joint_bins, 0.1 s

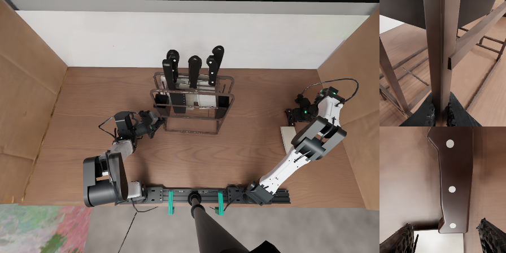R joints -38 135 114 -65 -6 -38, 382 -538 52, 12 3 -99, -1 -100 -4, 50. L joints 9 87 29 23 64 31, 334 157 141, 52 -81 -26, -84 -54 0, 11. Camera -8 39 895, 38 -1 -93, 0 -100 1

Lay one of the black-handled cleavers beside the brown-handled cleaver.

129 105 103 141 121 130 143 128 128 128 128 128 128 0
